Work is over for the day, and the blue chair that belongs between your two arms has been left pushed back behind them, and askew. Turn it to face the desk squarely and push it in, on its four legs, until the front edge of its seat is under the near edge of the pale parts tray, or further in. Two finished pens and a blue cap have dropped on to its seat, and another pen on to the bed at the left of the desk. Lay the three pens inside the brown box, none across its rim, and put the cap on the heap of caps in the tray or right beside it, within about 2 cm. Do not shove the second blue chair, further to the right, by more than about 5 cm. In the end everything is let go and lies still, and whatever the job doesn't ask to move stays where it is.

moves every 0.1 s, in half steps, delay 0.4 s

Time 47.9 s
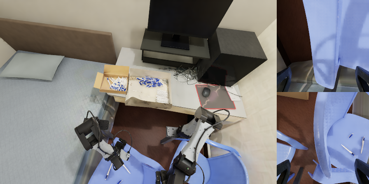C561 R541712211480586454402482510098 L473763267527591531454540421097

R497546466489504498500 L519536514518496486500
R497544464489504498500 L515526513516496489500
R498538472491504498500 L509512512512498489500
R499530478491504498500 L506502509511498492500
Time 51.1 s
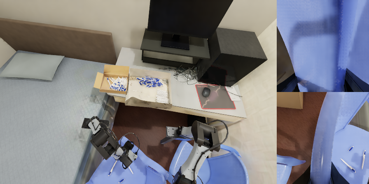C561 R542725192471582450404477518017 L491775270540584537451554431056

R512500479500514500490 L567500519503512495490
R509500476500516500490 L581498516505516493490
R506500470500518500490 L591498514505516493490
R503500467500520500490 L599498514504518491490
R498500462500524502490 L608498508504524491490
R500500500500500500490 L500500500500500500490
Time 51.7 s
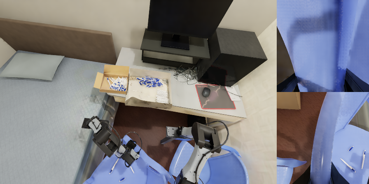C561 R543725190467582453406476525017 L498775271543583535446554435056

R500500500500500500490 L500500500500500500490
R498500509500494502490 L466502505500492500490
R501500504 L475500505500492500490
R501500504 L476500505500492500490
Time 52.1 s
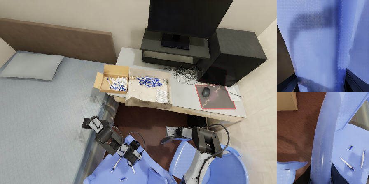C561 R544725185463582457409476533017 L506775270547583530441555441056

R503500504 L477500507500492502490
R501500504 L479500506500492502490
R501500504 L481500506500492502490
R501500504 L481500506500492502490
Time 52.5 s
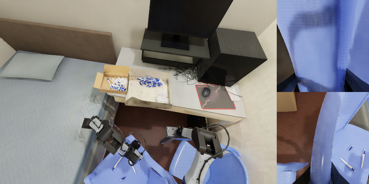C561 R543725186463582456408476532016 L505775270547583531442555440056

R500498500 L489498506500494500490
R498496498500500502490 L495496507500494498490
R494494493498504502490 L508492509501496496490
R491494488498508502490 L520490508501500496490
R488492482499512504490 L534488505501504494490
R485492477499518504490 L547486502501510494490
R484492471499522504490 L563486499501514494490
R483492469497526505490 L571484500501516494490
R479492468497528505490 L579484498501518494490
R475492468497530505490 L583484497501522494490
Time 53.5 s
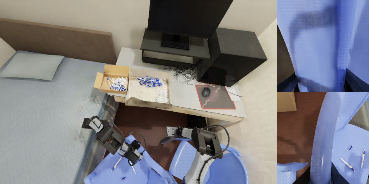C561 R543725185462582457409476534016 L506775270548583529441555441056

R469492468497534505490 L587484494501524494490
R465492468497536507490 L590482492499526494490
R457492470497538507490 L590482490499528494490
R451492471498540509490 L589482488499530494490
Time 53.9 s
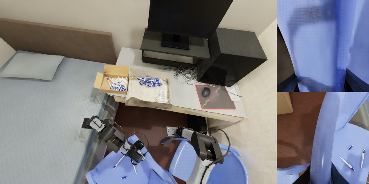C561 R542725180459583462413476543017 L514775269551583525435555447056

R442492475498542509490 L587482486499532494490
R435492481498542509490 L583482485499534496490
R428492486498542509490 L578480484499534496490
R422492490498544511490 L576480480499534496490
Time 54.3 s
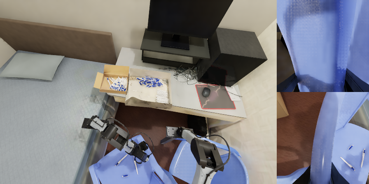C561 R540725175454583468419476554016 L523775266554582517429555457056

R417492495498544511490 L573480479499536496490
R414494499500546510490 L571480477499536496490
R410494508500546512490 L569480480499536496490
R405494516500548512490 L567480480499538496490
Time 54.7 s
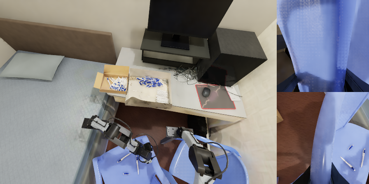C561 R535725170450583475428476566016 L532775263556582509423556468056

R403494532502548512490 L563480487499538496490
R398494541504548511490 L560480492501538496490
R396494558505548513490 L553480501502538498490
R394496569507548513490 L550482506502538498490
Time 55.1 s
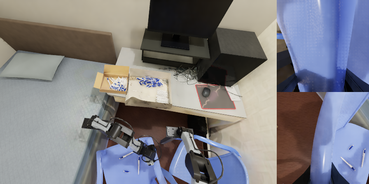C561 R527725166447583483439477576016 L539775259557582500419556480056

R402496588506544511490 L541484528502532498490
R500500500500500500490 L500500500500500500490
R500500500500500500490 L500500500500500500490
R504500497
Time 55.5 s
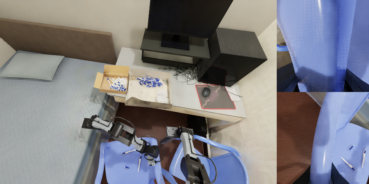C561 R518725168445583490451477584017 L544775257556582491417556493056

L501500506
R493500507502502502490 L508496509
R489498515 L513492514501496496490
R483498526505506503490 L518488519501496496490
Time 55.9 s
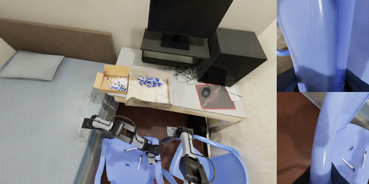C561 R517725169445583492454478586016 L545775258555582487417555495056

R481498535505508503490 L523484522501498494490
R475498548505510505490 L527482531501500494490
R469498559507514505490 L531480541500502492490
R464498575509516502490 L533480552500504492490
R458498584509520502490 L535482558502508491490
R456498595509522502490 L534482566503508493490
R456498601511522502490 L533482571503510493490
R455498607511522502490 L528482576503510493490
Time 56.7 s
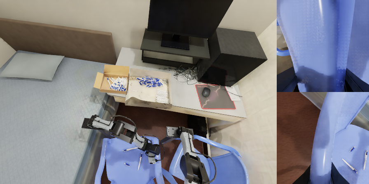C561 R517725171444582490454479586017 L546775259555582487417555496056

R455498609511522502490 L526484578503508493490
R456498615511520504490 L523484583503508495490
R457496619511520504490 L522484585503508495490
R462496622511518504490 L519484592503506495490
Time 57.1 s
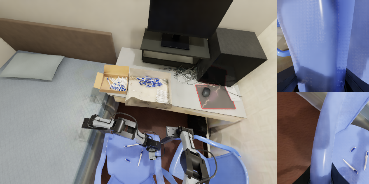C561 R514725179444582493458480588017 L548775266555582483417555500056

R468496621511518502490 L517484592504504497490
R474496620511516502490 L516486595505504497490
R476496621511514502490 L514486597505502497490
R480496621511514504490 L514488597506502499490
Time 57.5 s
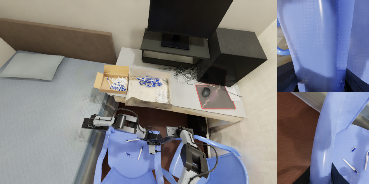C561 R511725190444583494462480590017 L549775275554581479417556504056

R484496620511512502490 L514488599
R486494619511512504490 L514488597504502499490
R489494615511512502490 L513488593
R492494591511512502490 L513488573
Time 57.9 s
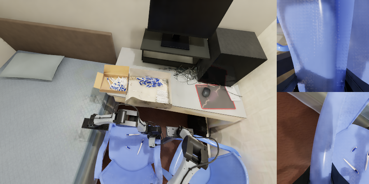C561 R509726203444583495464481591016 L550775287554581477418556507056

R494494581511510502490 L515490562
R497492572509510502490 L515490554
R499494572509510502490 L515490554
R496492570509510502490 L515490552504500501490
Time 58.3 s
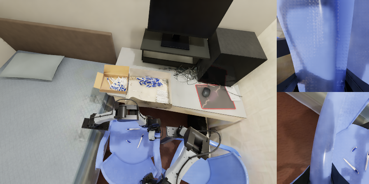C561 R508726215445583497465480592016 L550775299554581476418556508056

R495492562509510502490 L515490544
R496492558509510502490 L514490540
R495492554509510502490 L512490536
R497492554507508503490 L512492538
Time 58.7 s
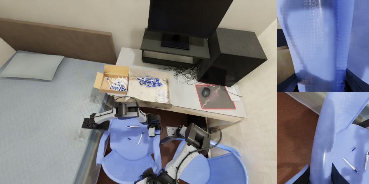C561 R509726220445583497465480592016 L550776304553581476418556507056

R497492556507508503490 L510492539
R497492556507508503490 L510492541
R494492548509510502490 L509492533
R492492542507510503490 L509492525
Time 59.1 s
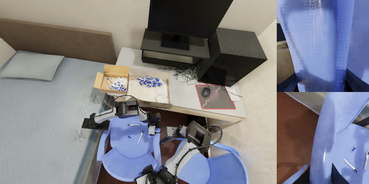C561 R509726223445583497466480592016 L551776307553581476418556508056

R494492538507510503490 L510492520
R494492538509510502490 L510492520
R494492538507510503490 L510492520
R494492538507510503490 L510492520
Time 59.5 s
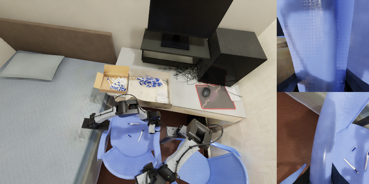C561 R509726226445583497465481592016 L551776309553581476418556508056

R494492538507510503490 L510492520
R493492536507510503490 L508492519
R495492534507508503490 L508492517
R496492529507508503490 L505492513
R497492525507506503490 L504492511
R497492525507506503490 L504492509
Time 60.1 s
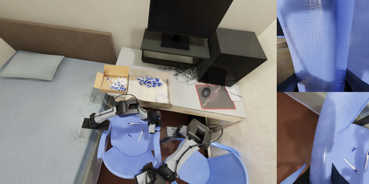C561 R509726227445583498466480592016 L551776310553581475418556509056

R497492525507506503490 L504492509
R497492525507506503490 L504492509
R497492525507506503490 L504492509
R497492523507506503490 L504492509
R496492521507506503490 L504492507
R495492517507506503490 L503492505
R495492515505506503490 L504492501
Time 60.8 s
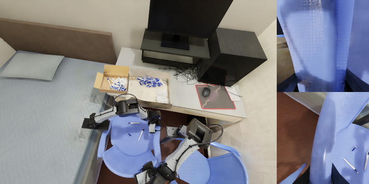C561 R509726228445583498467480592016 L552776310553581475418556509056

R495492515505506503490 L504492501
R495492515505506503490 L504492501
R497492513505506503490 L504492501
R497492513505506503490 L504492501
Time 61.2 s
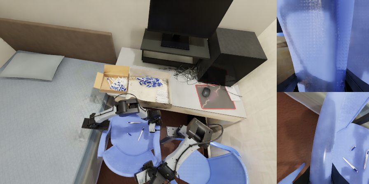C561 R509726229445584499467480592016 L552776312553582476417556509056

R495492513505506505490 L504492499
R495492513505506505490 L504494499
R497492513505506503490 L504492499
R495492513505506505490 L504494499
R494492511505506505490 L504494499
R496492511505506505490 L504494499
R494492511505506505540 L504494499500498500530
R494492511505506505540 L504494499500498500530
R496492509503504504535 L504494497500500500526
R502496491498500500506 L497498484491504498500
R505500483 L491506475488506500500
R506502480494496499500 L488510472487508499500
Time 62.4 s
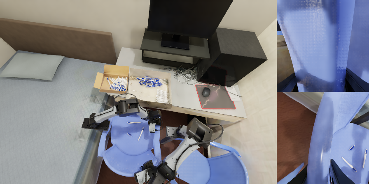C561 R508725231444583503470476592054 L552775314552583482417555509084

R506502478494496499500 L490508471485508499500
R506502478494496499500 L492506471485508497500
R510494480494496499500 L488500470485508497500
R516484478494496499500 L483494469485508497500
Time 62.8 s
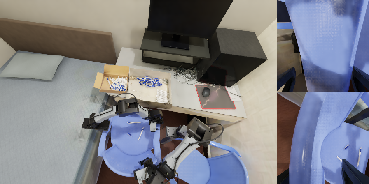C561 R508724233443582505471474592059 L553774316552584485416554509085

R526466478493496497500 L473478469485508497500
R532452477493498497500 L463468469485508499500
R534438475491498498500 L453458469484508499500
R532430475492500500500 L447452470484506501500
R527428482492500500500 L441460473480498504494
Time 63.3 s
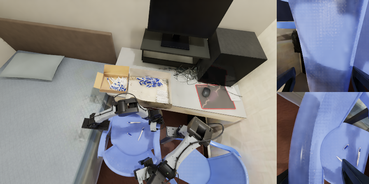C561 R509722234443582506471474592059 L553772316553584485417555509085

R526430486494500499500 L440472476477492509494
R522442489 L437494480474478514485
R521456485 L433510483469468519489
R519478482495500495500 L431522484468460521483
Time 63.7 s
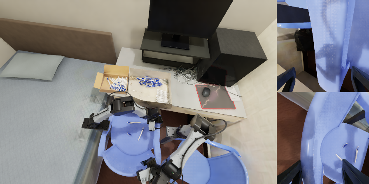C561 R513713233443582504469475592059 L548761315554583486417555509083

R514492479495500495500 L432526486466456521489
R511496475493500497500 L434532485468454521483
R508496472491498498500 L434534485468452521489
R506496470490498500500 L432540486470450521488
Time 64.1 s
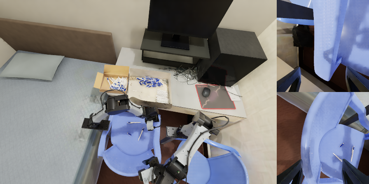C561 R514705235443582505470474592059 L541757316551585489414551494063

R506496468490498500500 L429544484470450521494
R506496468490498500500 L429546484469448519500
R506496468490498500500 L431546484471448518500
R506496468490498500500 L431546484473448518500
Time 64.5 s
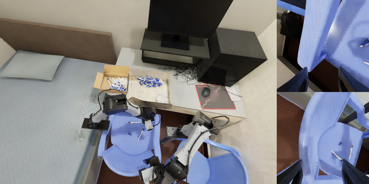C561 R515705236444582506471473592059 L533759318545589495415541468044

R506496468490498500500 L433544483473448516500
R502496471490498500500 L431544484474446514500
R500498480492500500500 L432546486474446514500
R499502486493500497500 L432544488474444512500
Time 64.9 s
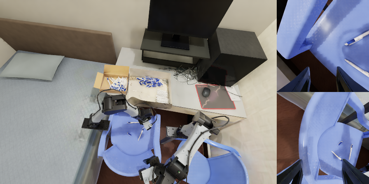C561 R515705235443582506470473592059 L523764319537593501423531444041

R500506488 L435544491475444509500
R501506487 L433544493475444509500
R502506489 L434544497475442509500
R502506489 L436544497475442507500
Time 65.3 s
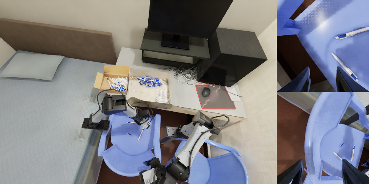C561 R515703233442582504471475592059 L515768321529595506439523424041

R500506490 L434546497475442507500
R500506490 L431548494475444507500
R500506490 L431550492477444507500
R500506490 L436558489476450505500
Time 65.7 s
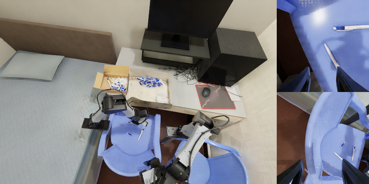C561 R515703233443582504471475592059 L507771324523597509462517409041

R502506489 L440566488478456504500
R500506492 L452580483480470504500
R501508494 L459582478480480504500
R501508496 L466576474482488504500
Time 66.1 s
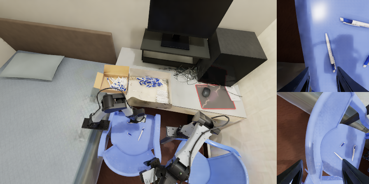C561 R515703233443582503471476593059 L500773327519598511487513402041

R499508496 L472566475484494501500
R499508496 L481558475485496499500
R499508496 L483552477485498499500
R499506496 L481550475485498499500
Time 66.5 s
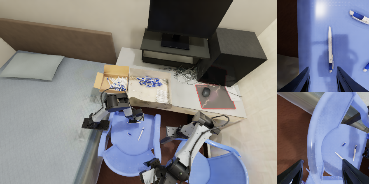C561 R515703232443582502470477593060 L496781328515598511500511401041

R499508496 L479548476484498501500
R500506498 L476548474484498501500
R500506498 L474550475484498501500
R500506498 L472544473484500501500
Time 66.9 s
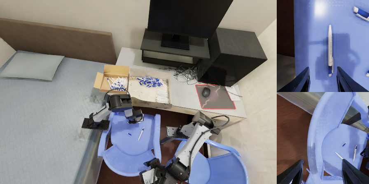C561 R515703232443582502470477593060 L496785328516598511501511401041

R500506498 L472538471484500503500
R500506498 L474532471484500503500
R500506498 L474532471484500503500
R500506498 L471532469484500503500
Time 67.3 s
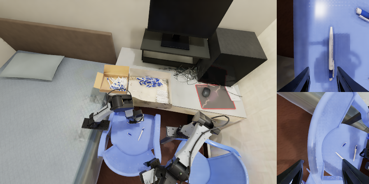C561 R515703232443582502470477593060 L497788329517598511502511401041

R500504500 L469532470484500503500
L467534470484500503500
L467534470484500503500
L467534468483500506500
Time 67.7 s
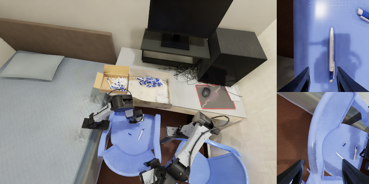C561 R515704232444582502470477593060 L497788329517598512502512401041

L465534468483500506500
L465534468483500506500
L465534468483500506500
L465534468483500506500
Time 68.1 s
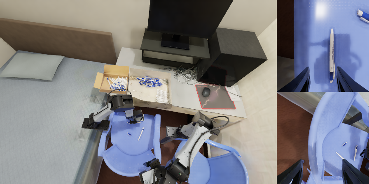C561 R515704231444583502470477593060 L498788329518598512502512401041

L465534468483500506500
L467530470485500505500
L479518476488500502500
L492506483491500498500
L502502489493500497500
L500502490493500497500
